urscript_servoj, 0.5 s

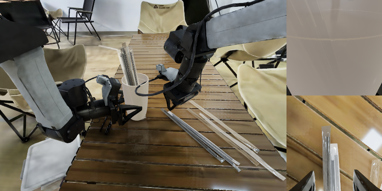R joints 33 128 106 -53 -2 -8, 412 -37 60, 20 16 -97, 65 -76 1, 45. L joints -11 127 39 80 48 5, 398 104 71, 50 -86 -9, -86 -50 2, 77. Camera 10 16 387, 80 11 -59, 12 -99 -2
servoj([0.5738, 2.2410, 1.8436, -0.9165, -0.0280, -0.1328]) # right
rq_move(137) # right
servoj([-0.1936, 2.2129, 0.6775, 1.3974, 0.8456, 0.0861]) # left
rq_move(55) # left

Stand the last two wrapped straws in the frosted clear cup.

servoj([0.5760, 2.2664, 1.8697, -0.9676, -0.0254, -0.1407]) # right
rq_move(135) # right
rq_move(69) # left
